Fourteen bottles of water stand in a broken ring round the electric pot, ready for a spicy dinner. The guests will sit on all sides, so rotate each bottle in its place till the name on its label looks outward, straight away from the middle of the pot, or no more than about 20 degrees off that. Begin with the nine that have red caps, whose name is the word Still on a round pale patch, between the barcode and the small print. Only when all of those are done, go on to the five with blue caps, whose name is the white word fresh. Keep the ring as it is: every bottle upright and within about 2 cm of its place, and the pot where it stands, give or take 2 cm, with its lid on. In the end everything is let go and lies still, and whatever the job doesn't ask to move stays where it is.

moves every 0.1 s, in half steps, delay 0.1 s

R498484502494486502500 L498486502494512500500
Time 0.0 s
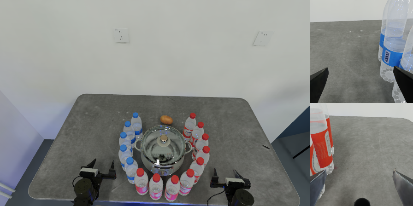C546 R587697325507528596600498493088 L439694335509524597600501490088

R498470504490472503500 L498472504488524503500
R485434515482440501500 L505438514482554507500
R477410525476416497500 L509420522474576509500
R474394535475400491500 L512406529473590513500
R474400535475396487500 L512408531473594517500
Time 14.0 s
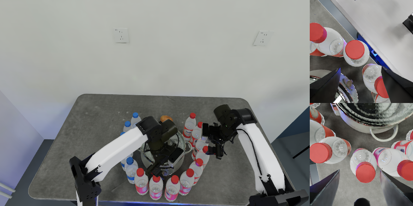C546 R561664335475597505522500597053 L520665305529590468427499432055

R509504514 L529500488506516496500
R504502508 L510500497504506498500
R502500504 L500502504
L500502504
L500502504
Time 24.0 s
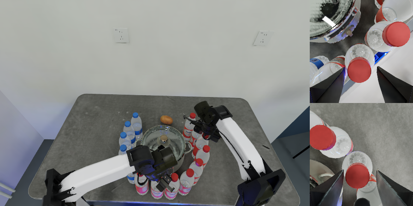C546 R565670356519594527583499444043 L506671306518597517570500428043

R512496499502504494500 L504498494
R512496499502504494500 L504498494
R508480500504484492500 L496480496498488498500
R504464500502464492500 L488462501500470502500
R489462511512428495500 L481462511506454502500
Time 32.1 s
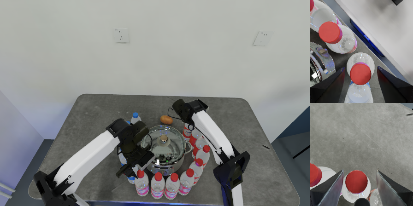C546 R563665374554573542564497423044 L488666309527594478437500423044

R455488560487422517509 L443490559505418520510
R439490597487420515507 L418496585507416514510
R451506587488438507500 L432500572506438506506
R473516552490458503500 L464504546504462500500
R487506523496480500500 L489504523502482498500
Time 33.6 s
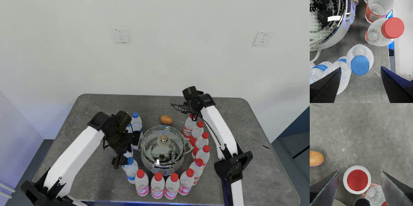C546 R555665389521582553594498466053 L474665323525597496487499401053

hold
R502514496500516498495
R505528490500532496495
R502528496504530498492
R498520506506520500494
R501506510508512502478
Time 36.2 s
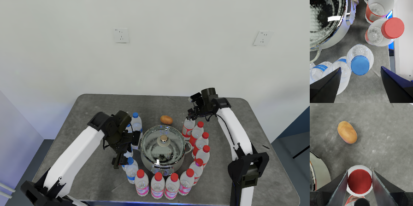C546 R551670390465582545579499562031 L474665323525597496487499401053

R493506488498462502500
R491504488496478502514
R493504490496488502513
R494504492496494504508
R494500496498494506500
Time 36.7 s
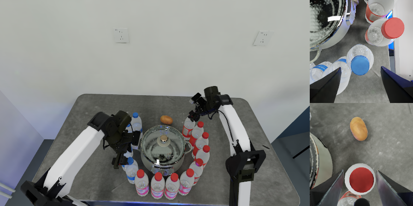C546 R552670389460583539569499572043 L474665323525597496487499401053

R494500496498496506500
R492500496498496506500
R504486502498518500500
R516472505496540496500
R519468511500570496505
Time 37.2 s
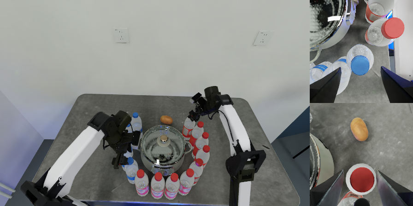C546 R552669389463584541575501566043 L474665323525597496487499401053

R513470511506588500505
R511478511508598502509
R515486509508602504506
R522496499504602502500
R526500491502600500500
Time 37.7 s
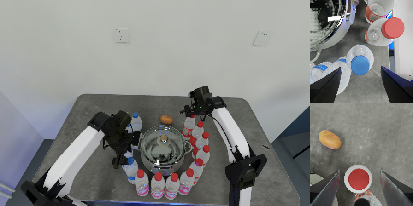C546 R553665390500582557600499502052 L474665323525597496487499401053

R518502491500574500500
R510504493498550500500
R508500498500526500500
R508500498500514498500
R508498500502506496500
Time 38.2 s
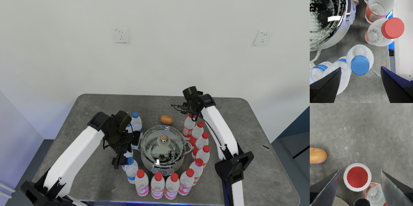C546 R554665389518583553595500468052 L474665323525597496487499401053

R508498502502504496500
R506498502
R506496502
R504496502
R502498500
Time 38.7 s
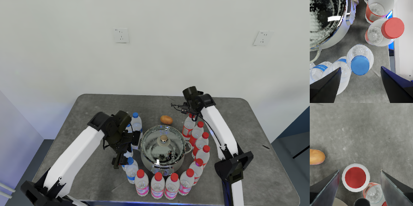C546 R554665389520583553594499467052 L474665323525597496487499401053

hold
hold
hold
hold
R496510506504508500496
R493520512508516500500
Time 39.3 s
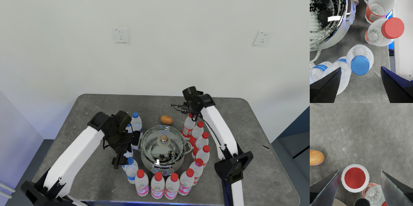C546 R554666389521582553594498465051 L474665323525597496487499401053

R493522512506514502492
R496518508504508502494
R502510504502504500478
R502502504502502500481
R502494504504502502489
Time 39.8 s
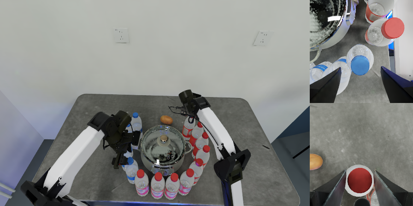C546 R553670390524581553592499460031 L474665323525597496487499401053

R502494502502502502494
R502494504502502500494
R502494502502500500494
R496498500500484500504
R490502499496468500500
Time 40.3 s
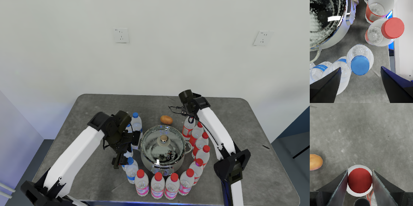C546 R553670390523581553592499461031 L474665323525597496487499401053

R488502501496450500500
R486500503496440502500
R486500503498434502500
R484498503500432502500
R482498501502432502500
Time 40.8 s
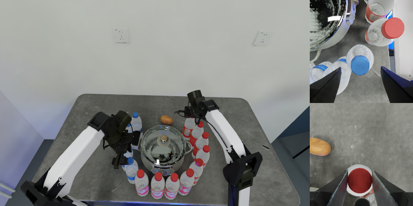C546 R553670390501582557600499501031 L474665323525597496487499401053

R482498501502432502500
R480500495498432502500
R479504489496430502500
R479504487496430504500
R479502487498430506500
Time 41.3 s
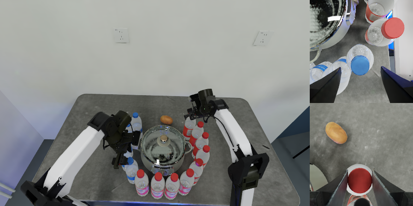C546 R553670390475583550589498546031 L474665323525597496487499401053

R479502485498432506500
R479500485498432506500
R481500485498446506500
R483500485496458506500
R483500485496474506514
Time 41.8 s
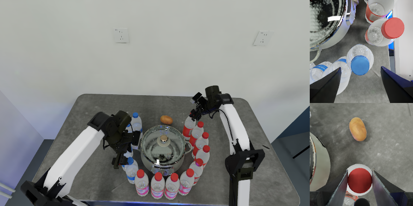C546 R552670390458583536563498578031 L474665323525597496487499401053

R487500487496486508513
R487500489496492506509
R489500491496494506500
R490500493498496506500
R490502493496496506500
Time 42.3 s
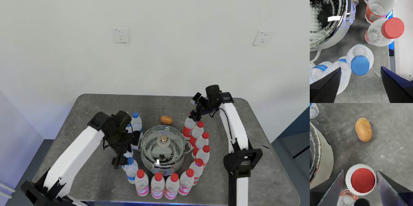C546 R552670389455583534559500580043 L474665323525597496487499401053

R492482496500498506500
R494464496502498506500
R502466496509498510500
R510476493511498513500
R550478463513500515510
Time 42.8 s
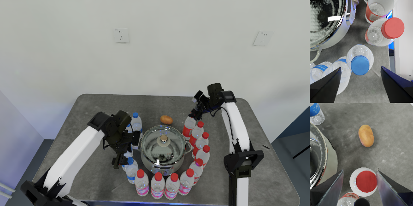C546 R552665388450579536559500581043 L474665323525597496487499401053

R583474433515500515510
R596474419517500515514
R590480423519500515509
R580490418513498515513
R579492414511496515509
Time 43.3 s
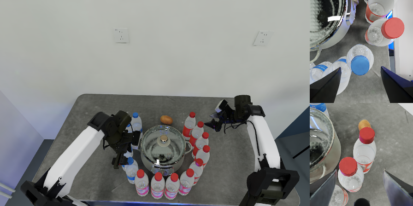C546 R573661369442568545561500579064 L474665323525597496487499401053

R581492413511496515512
R581494413511496517508
R578496416513498515512
R576496418513498515509
R557502435509498510508
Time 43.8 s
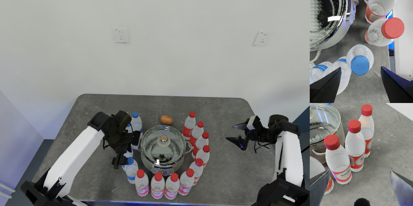C546 R595660350436557551562499578083 L474665323525597496487499401053

R541510452502500508500
R517508473
R501502486
R492498494
R492498496
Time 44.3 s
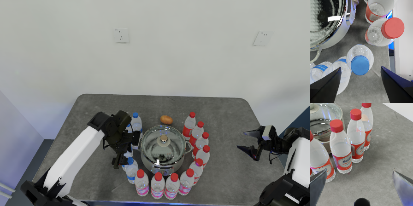C546 R601661345435555552562499578087 L474665323525597496487499401053

R494498496
R494498496
R494500496
R496500496
hold
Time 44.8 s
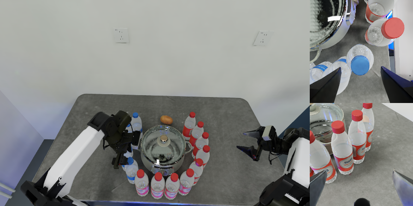C546 R600661344434555552562500578087 L474665323525597496487499401053

hold
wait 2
L504518504502500500496
L509538510504498498500
L509538512504498498492
L507526510504500498494
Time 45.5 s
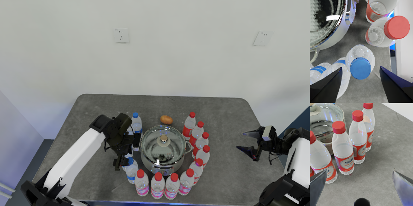C546 R600661344434554552562500578087 L475671324526597496488499401048

L502512504502500500477
L502504502502500500480
L500500502502500500488
L500500502502500500495
L500500502502500500495
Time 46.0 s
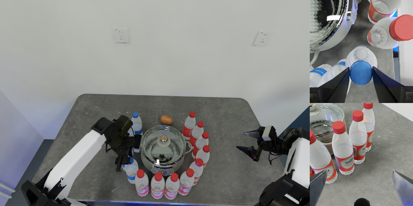C546 R600661344434554552562500578087 L475672324526597497488500401030

L500500502500500500495
L498500502500486502505
L496502502500472504500
L496502504502446504500
L494502506502428504500
L492500508502416504500
